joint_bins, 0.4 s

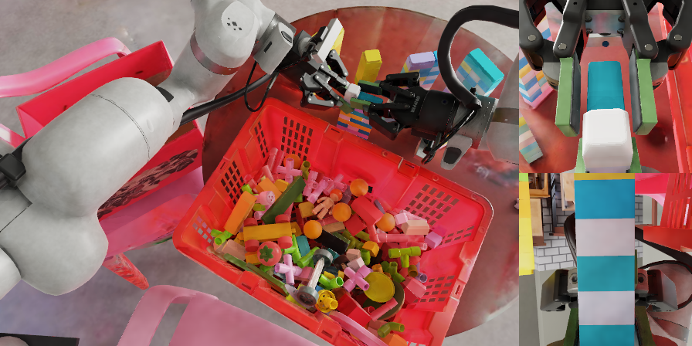R joints 14 10 -6 -139 111 116 31, 536 -209 209, 38 90 -22, -92 39 -2, 36. L joints -54 65 34 -54 -96 103 109, 542 -193 175, -33 -81 -49, -93 37 1, 24. Camera 102 -74 878, 37 6 -93, 6 -100 -4

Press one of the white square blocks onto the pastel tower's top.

127 125 127 126 126 128 129 98 128 128 128 128 128 128 128 0
